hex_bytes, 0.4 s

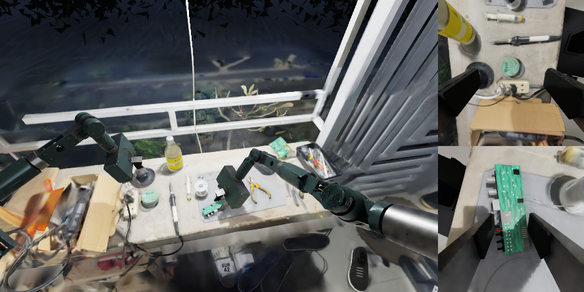R 3 798 449, -43 88 -18, -40 0 92, 43. L -306 639 480, 25 97 5, 21 0 -98, 80. Base. Camera 823, 0 71 71, 100 0 0

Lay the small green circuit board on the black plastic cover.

85E7D97BD8258058018B88058097DA7FB7FA7FE020800800800
